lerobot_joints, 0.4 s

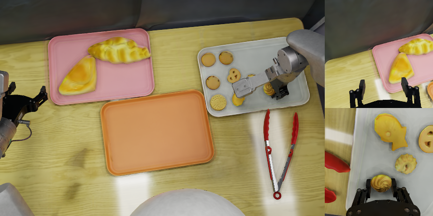R joints 87 53 -126 -80 14 9 51, 419 -342 25, 0 -1 -100, 97 26 0, 39. L joints 2 9 -23 -116 22 52 -58, 461 312 183, 78 -24 -58, -28 -96 1, 71. Camera 113 25 1140, 25 -4 -97, -15 -99 0
{"right_j1.pos": 87.2, "right_j2.pos": 52.5, "right_j3.pos": -126.1, "right_j4.pos": -79.8, "right_j5.pos": 13.8, "right_j6.pos": 9.1, "right_j7.pos": 51.3, "right_grip.pos": 55, "left_j1.pos": 2.4, "left_j2.pos": 9.3, "left_j3.pos": -23.3, "left_j4.pos": -116.1, "left_j5.pos": 21.8, "left_j6.pos": 52.2, "left_j7.pos": -58.3, "left_grip.pos": 100}

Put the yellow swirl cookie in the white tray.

{"right_j1.pos": 86.2, "right_j2.pos": 51.9, "right_j3.pos": -125.9, "right_j4.pos": -78.8, "right_j5.pos": 13.9, "right_j6.pos": 8.7, "right_j7.pos": 50.8, "right_grip.pos": 28, "left_j1.pos": 2.4, "left_j2.pos": 9.3, "left_j3.pos": -23.3, "left_j4.pos": -116.1, "left_j5.pos": 21.8, "left_j6.pos": 52.2, "left_j7.pos": -58.3, "left_grip.pos": 100}
